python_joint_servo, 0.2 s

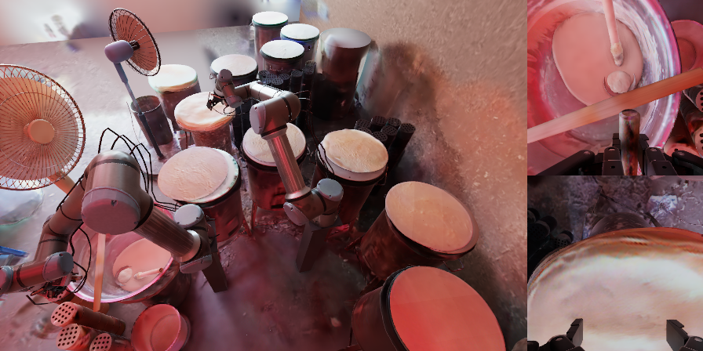R joints 108 -44 62 -137 -84 -10, 801 124 916, 43 24 -87, -50 87 0, 87. L joints 185 -75 116 -128 -108 21, -90 793 822, 32 -2 -95, -91 28 -31, 20. Camera -548 115 1823, 62 -14 -77, -22 -98 0
right.servo_j([1.889, -0.770, 1.075, -2.384, -1.471, -0.175])
right.gripper.move(0.087)
left.servo_j([3.228, -1.311, 2.018, -2.227, -1.893, 0.375])
left.gripper.move(0.020)

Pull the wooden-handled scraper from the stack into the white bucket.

left.servo_j([3.473, -1.290, 2.044, -2.252, -1.932, 0.266])
left.gripper.move(0.000)
